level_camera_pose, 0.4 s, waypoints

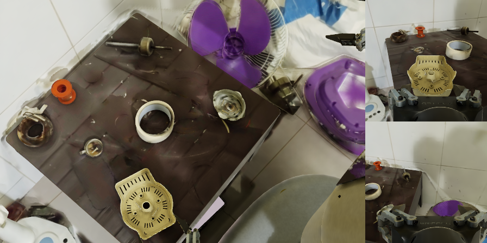R 301 700 497, -71 58 40, 49 -1 87, 103. L -52 893 120, -43 50 75, 87 0 50, 83. Camera 951, 0 93 37, 100 0 0
R575675374429558540549499587103 L487723280457550575587500550083

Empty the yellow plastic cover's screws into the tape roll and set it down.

L485722282460550577589500546066
